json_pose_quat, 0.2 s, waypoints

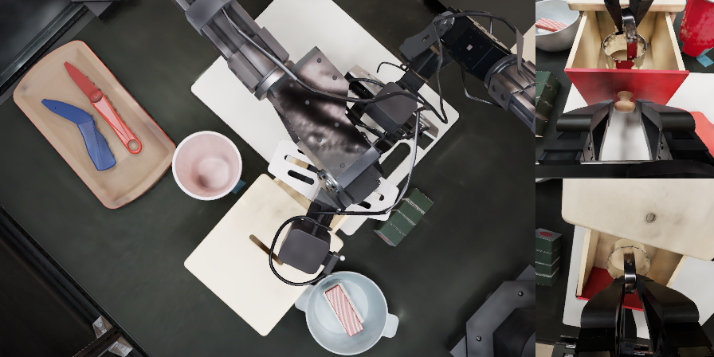R 46 65 115, 1 2 -100, 35 -94 -2, 10. L -26 61 56, 82 5 -57, 6 -100 0, 24. Camera 131 37 741, -6 -6 -100, -69 72 0
{"right": {"position": [0.046, 0.065, 0.115], "rotation": [0.009, -0.984, -0.178, -0.007], "gripper": 0.010}, "left": {"position": [-0.026, 0.061, 0.056], "rotation": [0.015, -0.887, -0.028, -0.461], "gripper": 0.024}}

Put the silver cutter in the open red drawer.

{"right": {"position": [0.046, 0.062, 0.088], "rotation": [0.001, -0.984, -0.180, -0.005], "gripper": 0.000}, "left": {"rotation": [0.015, -0.887, -0.029, -0.461], "gripper": 0.000}}
